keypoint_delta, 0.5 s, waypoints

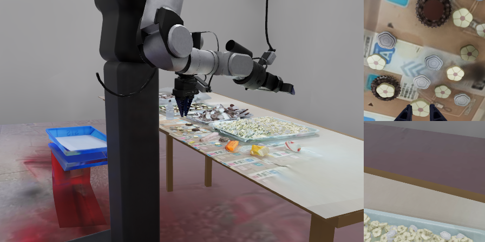R 356 143 1156, 73 28 63, 65 2 -76, 103. L 10 247 1240, 0 100 0, -69 0 -72, 17. Camera 299, 0 22 98, 100 0 0

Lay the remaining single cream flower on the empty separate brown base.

L543501440506501506496501496
